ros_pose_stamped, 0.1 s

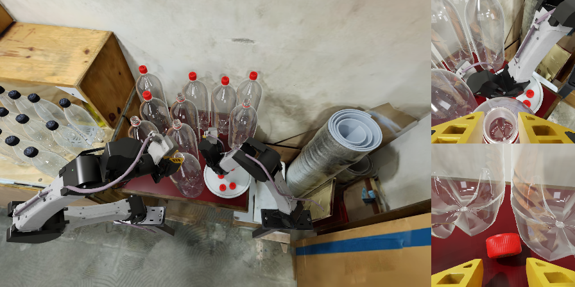R 389 26 28, 94 9 -34, 10 -100 1, 32. L 120 115 348, 49 -70 -51, -82 -58 0, 25. Camera -145 -4 913, 49 0 -87, 2 -100 1
right_pose: {position: {x: 0.3885, y: 0.0259, z: 0.0282}, orientation: {x: -0.816, y: -0.041, z: -0.576, w: 0.025}}
right_gripper: {position: 0.0320}
left_pose: {position: {x: 0.1203, y: 0.1148, z: 0.3483}, orientation: {x: 0.772, y: -0.400, z: 0.439, w: 0.228}}
left_gripper: {position: 0.0252}

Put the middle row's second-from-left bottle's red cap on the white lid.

right_pose: {position: {x: 0.3896, y: 0.0279, z: 0.0219}, orientation: {x: -0.818, y: -0.043, z: -0.573, w: 0.022}}
right_gripper: {position: 0.0333}
left_pose: {position: {x: 0.1201, y: 0.1149, z: 0.3483}, orientation: {x: 0.771, y: -0.400, z: 0.439, w: 0.228}}
left_gripper: {position: 0.0184}
